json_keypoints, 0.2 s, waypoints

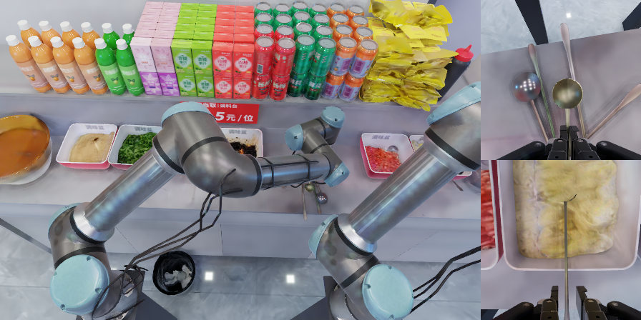R 458 -800 149, -15 0 -99, 1 -100 0, 23. L 471 -286 58, -11 2 -99, 17 98 0, 5. Camera -132 1 1052, 56 -1 -83, 2 -100 3
{"right": {"points": [475.8, -799.5, 267.4, 458.0, -778.3, 148.7, 458.3, -821.5, 148.8]}, "left": {"points": [484.4, -289.0, 176.8, 473.7, -274.0, 57.6, 469.3, -298.7, 57.5]}}

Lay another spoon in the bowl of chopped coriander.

{"right": {"points": [476.0, -800.0, 268.7, 458.4, -779.4, 149.9, 458.7, -822.0, 150.1]}, "left": {"points": [484.2, -288.7, 183.7, 473.2, -276.5, 64.4, 469.7, -296.1, 64.4]}}
